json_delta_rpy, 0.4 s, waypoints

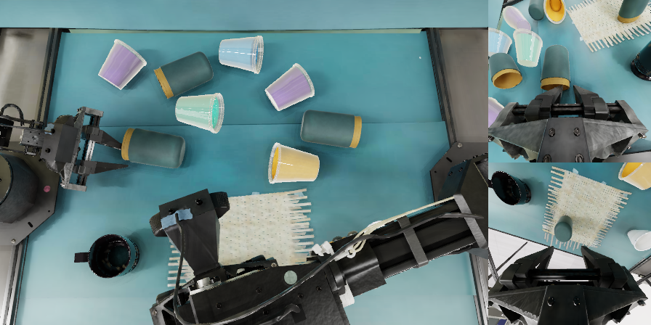R -174 33 175, -1 4 -100, 35 -93 -3, 64. L 67 241 27, -3 -80 -61, -96 18 -20, 24. Camera -129 4 677, 28 0 -96, 0 -100 0

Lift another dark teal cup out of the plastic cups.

{"right": {"position": {"x": -0.5, "y": -0.2, "z": 0.1}, "rotation": {"roll": 0.0, "pitch": 0.0, "yaw": -0.1}}, "left": {"position": {"x": -0.1, "y": -0.7, "z": 0.5}, "rotation": {"roll": -0.2, "pitch": -0.2, "yaw": 0.0}, "grip": 0.05}}
